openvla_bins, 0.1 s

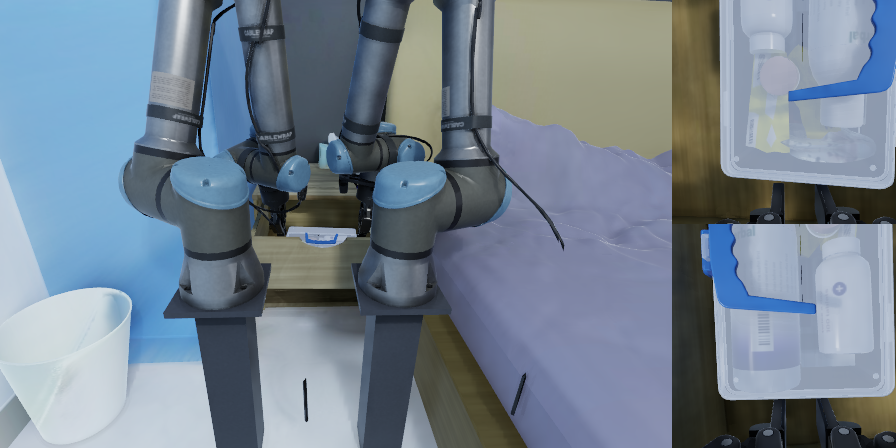R 73 37 1005, -16 91 38, 1 -38 92, 23. L -158 28 1006, 5 82 57, 0 57 -82, 24. Camera 375, 3 -92 -40

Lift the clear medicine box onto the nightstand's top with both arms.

130 124 137 128 119 124 70 130 128 129 128 119 124 69
